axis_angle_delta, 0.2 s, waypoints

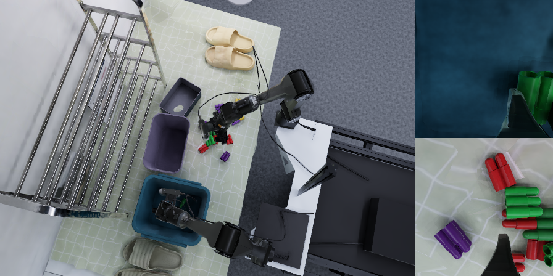R 289 -119 108, 17 11 -98, 50 -87 -1, 58. L 385 250 30, -1 2 -100, -99 -12 0, 27. Camera 239 219 1309, 6 -25 -97, -97 -26 0

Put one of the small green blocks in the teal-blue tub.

right rotation: 0.67 -0.67 -0.32 0.1; gripper: 5.8
left position: 0.2 0.2 -0.5; rotation: 0.49 0.11 -0.87 1.5; gripper: 0.0
